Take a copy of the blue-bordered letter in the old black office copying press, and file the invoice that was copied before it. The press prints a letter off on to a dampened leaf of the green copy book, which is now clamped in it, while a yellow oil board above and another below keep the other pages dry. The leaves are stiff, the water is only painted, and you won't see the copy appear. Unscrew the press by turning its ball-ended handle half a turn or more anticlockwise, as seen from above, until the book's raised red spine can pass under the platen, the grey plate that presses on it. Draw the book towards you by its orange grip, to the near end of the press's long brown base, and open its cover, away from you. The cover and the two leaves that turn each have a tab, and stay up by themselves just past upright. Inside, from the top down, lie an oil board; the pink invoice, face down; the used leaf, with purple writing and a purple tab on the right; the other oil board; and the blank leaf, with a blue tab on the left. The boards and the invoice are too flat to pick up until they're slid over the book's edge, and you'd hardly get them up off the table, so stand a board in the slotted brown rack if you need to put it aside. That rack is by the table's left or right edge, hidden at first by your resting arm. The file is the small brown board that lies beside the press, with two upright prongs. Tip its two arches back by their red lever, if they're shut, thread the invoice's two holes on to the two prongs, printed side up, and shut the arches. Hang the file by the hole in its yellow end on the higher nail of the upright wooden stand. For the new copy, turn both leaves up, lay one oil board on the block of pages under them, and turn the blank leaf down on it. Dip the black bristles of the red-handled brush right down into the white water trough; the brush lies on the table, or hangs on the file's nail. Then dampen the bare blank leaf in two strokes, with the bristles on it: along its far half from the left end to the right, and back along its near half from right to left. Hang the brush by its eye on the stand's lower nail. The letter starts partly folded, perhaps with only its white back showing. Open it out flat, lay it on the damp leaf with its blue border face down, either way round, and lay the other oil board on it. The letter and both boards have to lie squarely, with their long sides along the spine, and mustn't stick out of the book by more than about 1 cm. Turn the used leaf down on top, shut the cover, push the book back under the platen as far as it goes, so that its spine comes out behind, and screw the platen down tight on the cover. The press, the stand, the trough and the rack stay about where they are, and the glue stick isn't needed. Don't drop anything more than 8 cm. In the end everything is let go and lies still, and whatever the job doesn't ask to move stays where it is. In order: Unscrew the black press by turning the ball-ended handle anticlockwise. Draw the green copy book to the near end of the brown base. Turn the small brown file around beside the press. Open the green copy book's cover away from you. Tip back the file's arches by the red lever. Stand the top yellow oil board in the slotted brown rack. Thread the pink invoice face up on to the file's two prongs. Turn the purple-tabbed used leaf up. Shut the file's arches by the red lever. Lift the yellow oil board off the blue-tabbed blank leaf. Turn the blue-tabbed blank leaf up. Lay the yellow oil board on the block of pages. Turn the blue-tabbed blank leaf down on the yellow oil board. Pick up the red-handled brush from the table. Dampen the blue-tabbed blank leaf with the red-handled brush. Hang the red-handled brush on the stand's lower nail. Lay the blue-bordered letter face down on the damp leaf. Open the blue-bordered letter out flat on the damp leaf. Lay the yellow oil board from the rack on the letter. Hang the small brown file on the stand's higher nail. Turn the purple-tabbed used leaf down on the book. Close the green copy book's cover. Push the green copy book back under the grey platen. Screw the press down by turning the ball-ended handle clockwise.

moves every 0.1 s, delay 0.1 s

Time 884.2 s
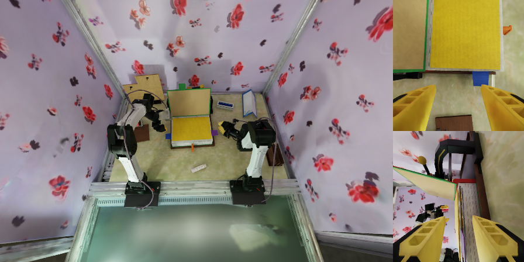C559 R538716391420512558515599499045 L453709383551586510510506401074

L504505491493501499500
L504505492494501499500
L504505493494501499500
L503504493495501499500
L503504493495501499500
L503504493495501499500
L503504493495501499500
R492500509 L504518488491499500500
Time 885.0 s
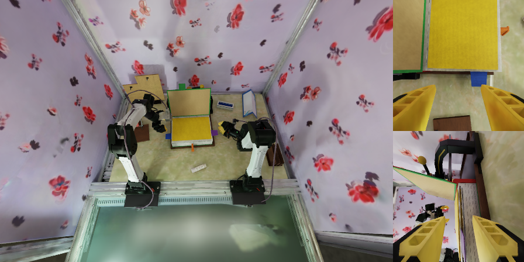C559 R538716391420512558515599499045 L453709382551586508510504401074

R484500518500501500500 L505531483488497501500
R487500520 L504530485490497501500
R486499520 L503530489493497502500
R489501519498505500500 L503527498497497502500
R487502521498505500500 L504528501499497502500
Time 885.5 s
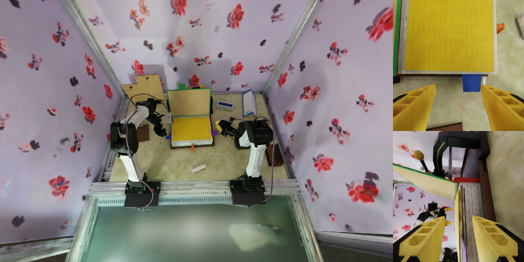C559 R533717394418512556515599501045 L455716377551586500509494401074

R485502521498505501500 L504532501500497502500
R486502522498505501500 L512521508502497502500
R487502522498505501500 L519508517505497502500
R492500519498505501500 L519509512503497503500
R497499515499505501500 L516516504501497503500
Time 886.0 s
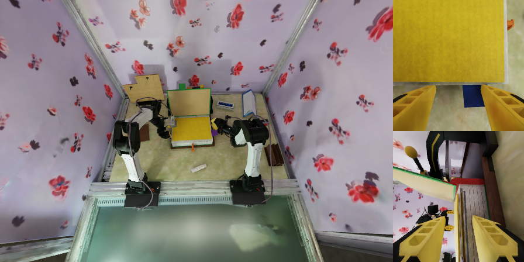C559 R526718398418512556515599500045 L458722377549587499510493401074

R501500511498505500500 L526510510503498500500
R502500510499505500500 L536505517505498499500
R501499510499504501500 L544505518506499499500
R500498508499503501500 L552506518506499497500
R499498508 L550507517507501493500
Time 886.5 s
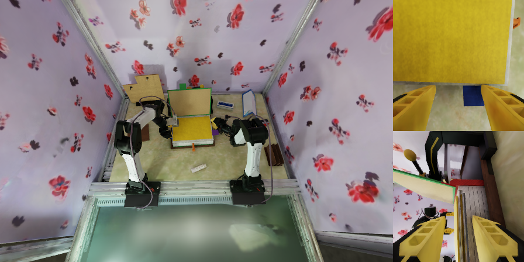C559 R526718400419513557515599499045 L460722377542591499515492401074

R499498508 L549507517507503490500
R499498508 L549507517508504487500
R499498508499503501500 L549507517508504486500
R499492506500503501482 L544493514508505485500
R499486503501503501482 L538480511507506484500
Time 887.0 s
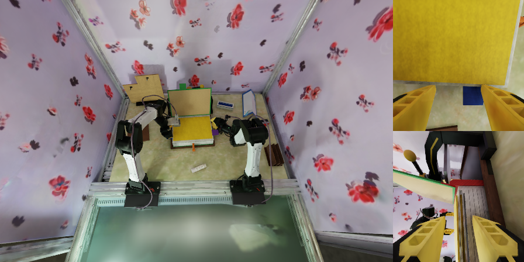C559 R526718400419513558515599499040 L460722377537593499517492402074

R499485503502502501491 L538479511507506484500
R499483501502501501486 L535470510507507483500
R499482500502501501486 L532460508507507482500
R498479500502501501480 L527453507508507482500
R498476499503501501486 L518452505507506484500
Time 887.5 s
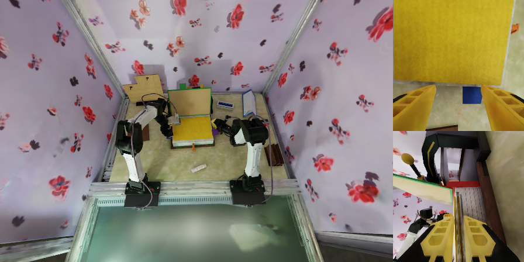C559 R527719400420515558515599496008 L463718379542591500515493401074

R499478500503501501500 L503465501505503492500
R498481499 L498474497503501496500
R501477499 L501484501504501498500
R505471498503499501500 L504490506506501498500
R504463500505499501500 L504490507507501499500
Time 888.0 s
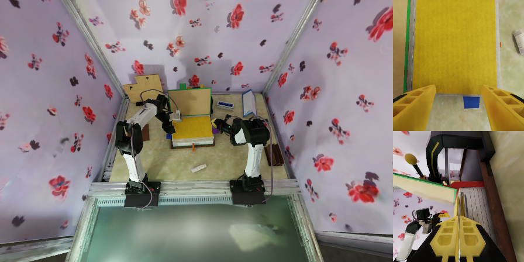C559 R527716401420515559515599496000 L468711380550586500509494401074

R503462502506499501500 L502490508506501499500
R501466502505499501500 L501490508506500499500
R501466503507499501500 L501491507506500499500
R501466504508499501500 L501493506505500499500
R501466504510499501500 L500493506505500499500
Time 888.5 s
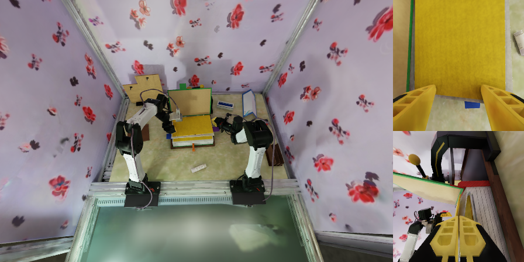C559 R527713400420517558516598493000 L468711380551586500509495401074

R501469503510499502500 L500493506505500499500
R501471502510499502500 L500493506505500499500
R501473500509499502500 L500493506505500499500
R502476499508499502500 L500493506505500499500
R502479498508499502500 L500493506505500499500
R502481497507499502500 L500494505504500500500
R502481497507499502500 L500494503504500500500
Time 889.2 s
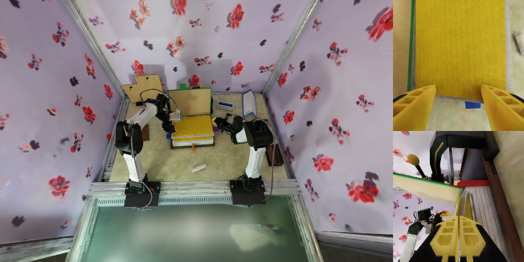C559 R527713400420518558516598492000 L468711380551586501509496400074

R502480497507499502500 L499494502503500500500
R502479498508499502500 L499494502503499500500
R502480498507499502500 L499494502
R502480498507499502500 L499494501
R502480498507499502500 L499494501
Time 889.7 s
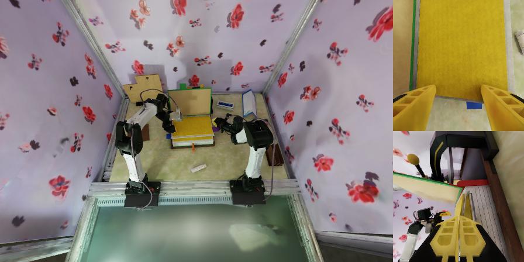C559 R527713400420517558516598493000 L468711381551586502508497400074

R502480498507499502500 L499494501
R502480498507499502500 L499495501
R501480498507499502500 L499495501
R502480498507499502500 L499495501
R501481499507499502500 L499495500
R501481499506499502500 L499495500
R501482499506499502500 L499495500
R501483499505499502500 L498497500
